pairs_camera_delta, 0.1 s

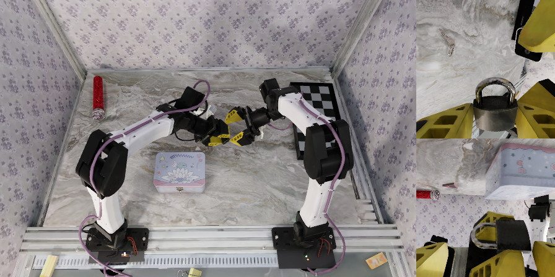R 78 -27 941, -86 39 33, 19 85 -49, 68. L 53 -2 938, 79 34 51, 61 -50 -61, 31. Camera 952, -1 -51 -86

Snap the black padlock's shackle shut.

R: position x=+7 y=+9 z=-10 rotation rx=+7.1 ry=+3.8 rz=-6.3 grip=+1 | L: position x=-26 y=+4 z=+2 rotation rx=+6.6 ry=+1.9 rz=+2.4 grip=-31
